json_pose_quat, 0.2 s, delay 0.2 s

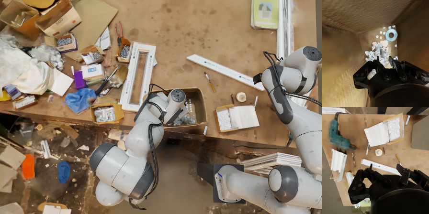R 530 -404 310, 0 0 -100, 8 100 0, 87. L 406 84 104, 0 5 -100, 100 -7 0, 40. Camera 174 135 1285, 20 1 -98, 4 -100 0
{"right": {"position": [0.530, -0.404, 0.310], "rotation": [0.002, -0.040, -0.999, -0.002], "gripper": 0.087}, "left": {"position": [0.406, 0.084, 0.104], "rotation": [0.019, -0.732, -0.681, -0.018], "gripper": 0.040}}

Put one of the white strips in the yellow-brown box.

{"right": {"gripper": 0.088}, "left": {"position": [0.407, 0.076, 0.078], "rotation": [0.019, -0.723, -0.691, -0.016], "gripper": 0.041}}
